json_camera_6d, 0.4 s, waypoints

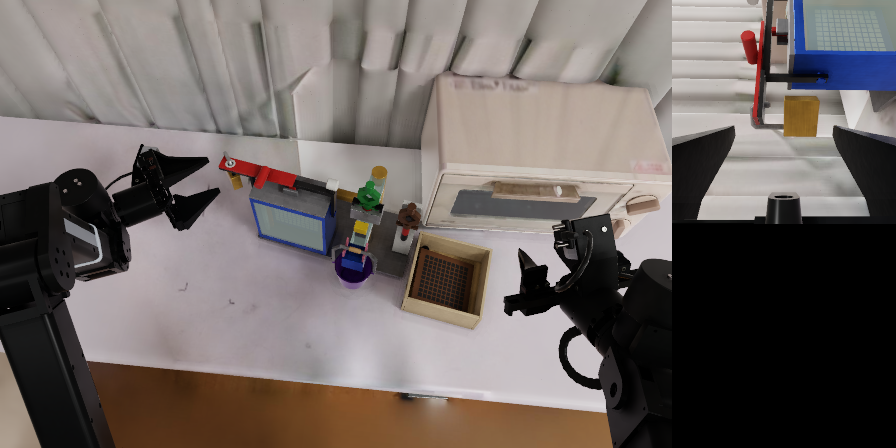R 261 38 633, -19 -50 85, -98 18 -11, 48. L -208 -73 807, 90 -38 22, 0 50 87, 83. Camera 822, 0 -48 -87
{"right": {"position": [0.261, 0.038, 0.633], "rotation": [0.101, 0.848, 0.521, -0.978, 0.182, -0.107], "gripper": 0.048}, "left": {"position": [-0.208, -0.073, 0.807], "rotation": [0.441, 0.779, -0.445, -0.002, 0.496, 0.868], "gripper": 0.083}}

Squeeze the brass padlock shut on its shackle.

{"right": {"position": [0.261, 0.038, 0.633], "rotation": [0.102, 0.850, 0.516, -0.978, 0.180, -0.103], "gripper": 0.048}, "left": {"position": [-0.192, -0.080, 0.810], "rotation": [0.450, 0.773, -0.446, 0.000, 0.499, 0.866], "gripper": 0.084}}
